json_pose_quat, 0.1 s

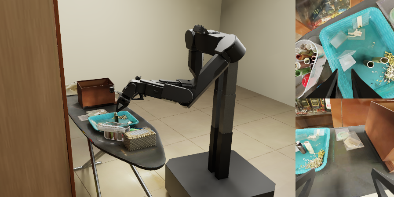R 449 -239 107, 93 -2 -36, -3 -100 -2, 99. L 599 -6 119, 52 -11 -85, -32 -94 -8, 23. Camera 1033 1686 823, -32 -88 -34, -94 34 0
{"right": {"position": [0.449, -0.239, 0.107], "rotation": [0.000, 0.824, -0.017, 0.567], "gripper": 0.099}, "left": {"position": [0.599, -0.006, 0.119], "rotation": [0.007, 0.947, -0.168, 0.275], "gripper": 0.023}}

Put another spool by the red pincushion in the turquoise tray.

{"left": {"position": [0.600, 0.014, 0.115], "rotation": [0.004, 0.958, -0.092, 0.273], "gripper": 0.022}}
